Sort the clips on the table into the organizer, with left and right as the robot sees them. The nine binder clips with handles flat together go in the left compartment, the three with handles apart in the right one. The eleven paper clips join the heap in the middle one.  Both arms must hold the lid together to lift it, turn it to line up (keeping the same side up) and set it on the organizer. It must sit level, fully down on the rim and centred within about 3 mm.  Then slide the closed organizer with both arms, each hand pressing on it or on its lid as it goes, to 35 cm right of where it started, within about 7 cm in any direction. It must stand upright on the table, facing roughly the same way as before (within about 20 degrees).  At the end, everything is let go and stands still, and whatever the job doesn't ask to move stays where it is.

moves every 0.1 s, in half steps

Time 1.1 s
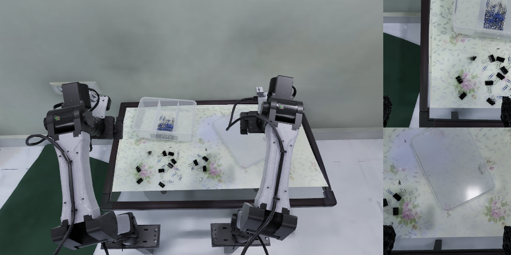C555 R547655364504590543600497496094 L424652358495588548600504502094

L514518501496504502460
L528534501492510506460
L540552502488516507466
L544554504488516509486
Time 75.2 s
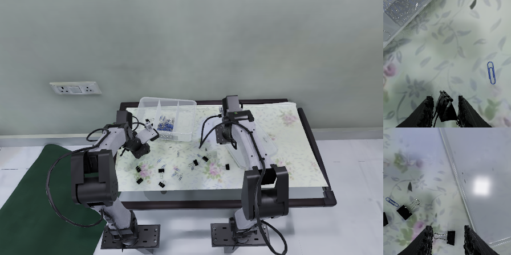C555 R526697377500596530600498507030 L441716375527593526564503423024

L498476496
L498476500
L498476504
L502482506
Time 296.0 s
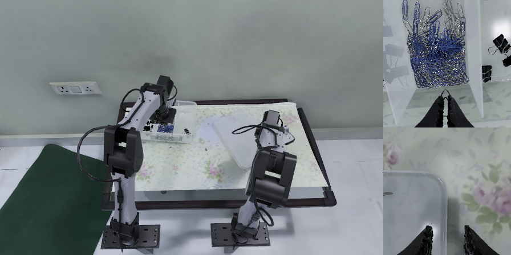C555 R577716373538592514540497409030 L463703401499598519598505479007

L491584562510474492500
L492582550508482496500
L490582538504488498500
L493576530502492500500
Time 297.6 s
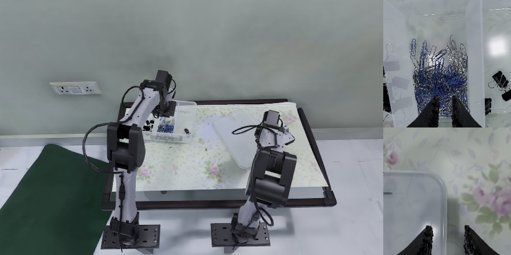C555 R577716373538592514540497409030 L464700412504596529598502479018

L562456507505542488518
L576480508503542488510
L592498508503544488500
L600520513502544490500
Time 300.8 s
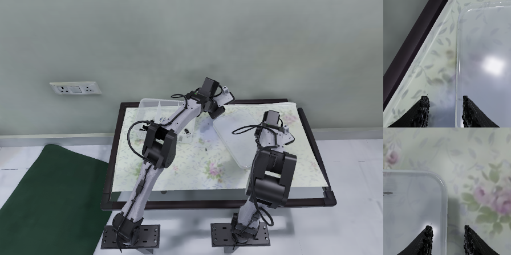C555 R577716373537592514540497409030 L524710425549575544547519414031

L516538505502510494500
L516538505502510494500
L512534505500508496500
L508522504
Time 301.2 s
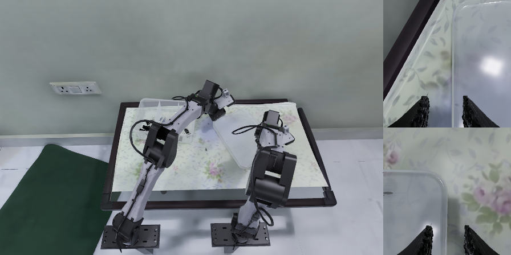C555 R577716373537592514540497409030 L526714425551575542544519412031

L506506502
L504490504
L502486504
L498490502
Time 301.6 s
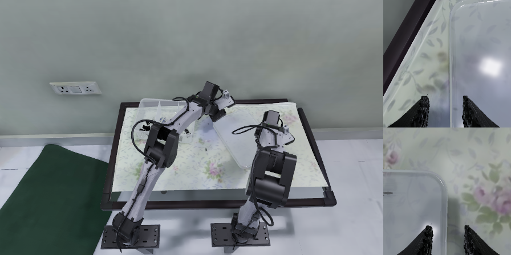C555 R577716373537592514540497409030 L527716425553574541543518412031

L498490500
L500492500
L500492500
L498492500
L498492500
L498492500
R500514500 L496508500
R500530502 L494524500
R500538502 L496532500
R502532510 L498528502
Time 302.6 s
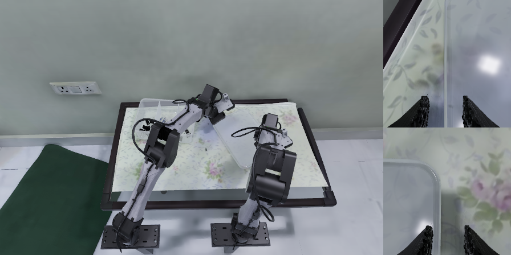C555 R576722370536593510540494409030 L526720424552575540543517411031

R503518518508500496500 L502512506506498498500
R505508522510500496500 L502510506506498498500
R505502520510500496500 L500506506
R505498518508500496500 L500496508
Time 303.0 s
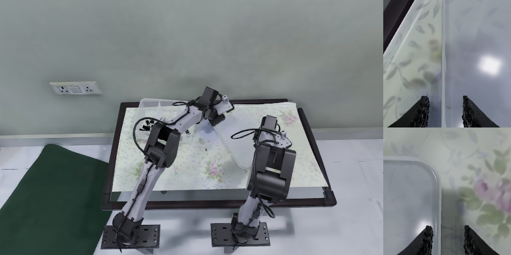C555 R576724371536593511540494409030 L526723424553575540543518411031

R503496516508500496500 L500492508
R503496516506500496500 L500494506
R503496514506500496500 L498496506
R503496514506500496500 L498498504
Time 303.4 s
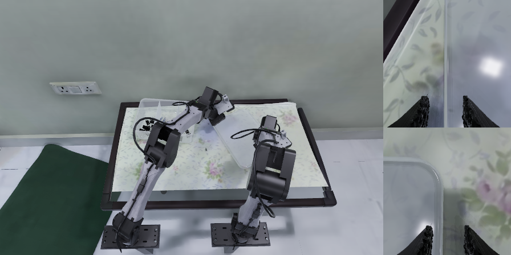C555 R576724371537592512541495409030 L526723425553574541543518412031

R503502512 L498504502
R504510508 L498510502
R500514500500500500500 L496514502500498502494
R498514496 L494516500498498502494
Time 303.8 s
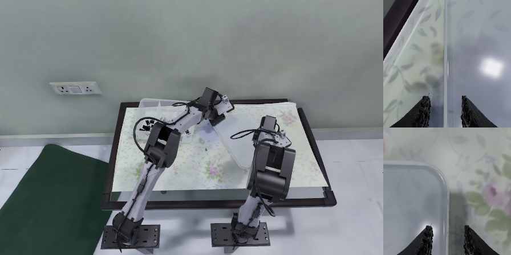C555 R576725373537592514541497409030 L526723425554574542543519412028

R498514494 L494520498
R498514494 L494518498
R496514492 L494518496
R496514492 L492518494496498504500
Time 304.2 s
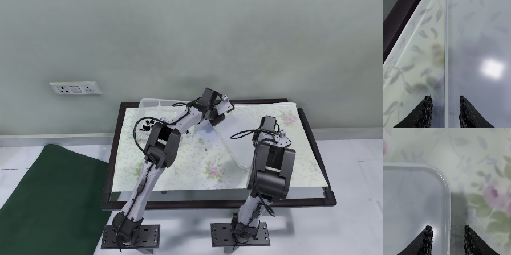C555 R576725373538591514541498409030 L527723425554573542543519412026

R496514490 L492518494496498504500
R496514490494500502494 L492520494494498506494
R496514490494500504494 L492520492494498506494
R497514488494500504488 L492518492494498506488
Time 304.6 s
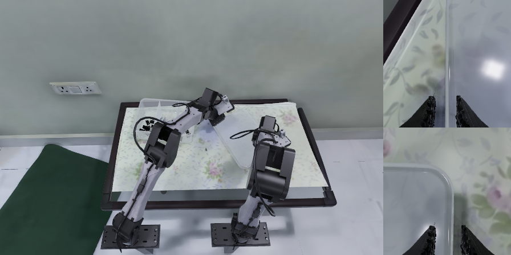C555 R576725374538591516541498409023 L527724425554572543543520412019

R497512486494502504488 L492518494494498506489
R499510486494502502489 L492514494494498504491
R499508486494502502491 L494510496496500504493
R498506490494500502492 L496508498496500502495
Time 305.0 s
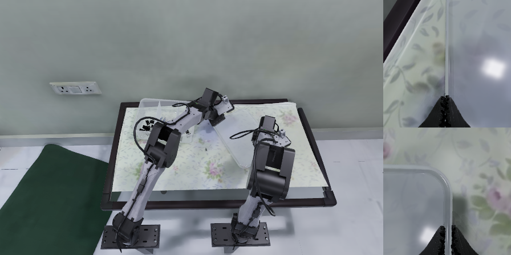C555 R577725374539591515541497409006 L526724425553573543544520412003

R496504492496500504495 L498504496
R496502496 L500500496
R496502498 L500498496
R496500498
R496500500
R496500500
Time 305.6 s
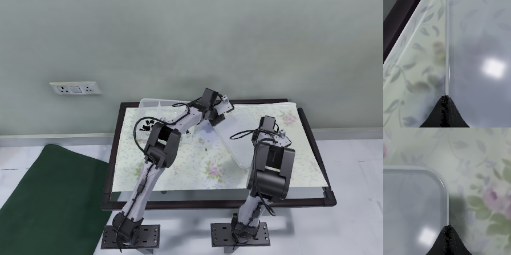C555 R577725373540591514540497409002 L526724425553573543544520412002

R496500500
R496500500
hold
R496500500
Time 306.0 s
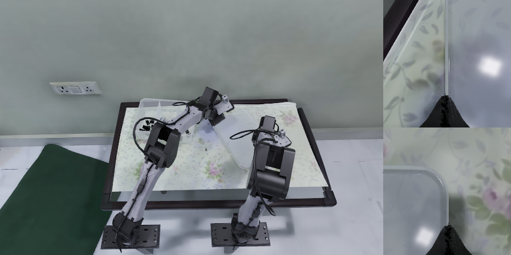C555 R577725373540591514541496409002 L526723425552575542544519412002

R496500500 L504502502
R496500500 L504502502
L504502502
R496500500 L504502500
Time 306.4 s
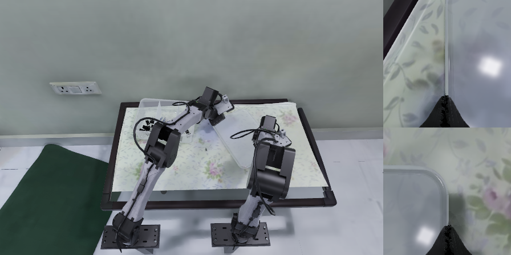C555 R577725373539591514541496409002 L526723425552575541544519412002

hold
hold
R498488500 L500488500
R500476500 L498476500
R500462500 L498460500
